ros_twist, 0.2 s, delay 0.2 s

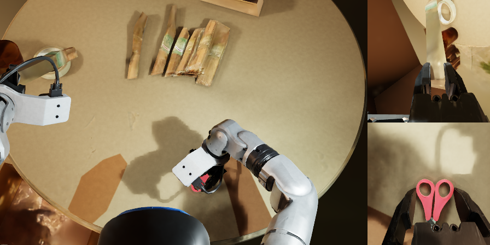R 251 -71 12, -27 32 -91, 77 64 0, 56. L 366 283 262, 78 16 -60, -62 17 -76, 17. Camera -3 3 851, 43 -5 -90, -2 -100 5

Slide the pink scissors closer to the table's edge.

right_twist: {linear: {x: -0.001, y: 0.002, z: 0.001}, angular: {x: 0.00, y: 0.00, z: 0.01}}
right_gripper: {position: 0.015}
left_twist: {linear: {x: 0.000, y: 0.000, z: 0.000}, angular: {x: 0.00, y: 0.00, z: 0.00}}
left_gripper: {position: 0.000}
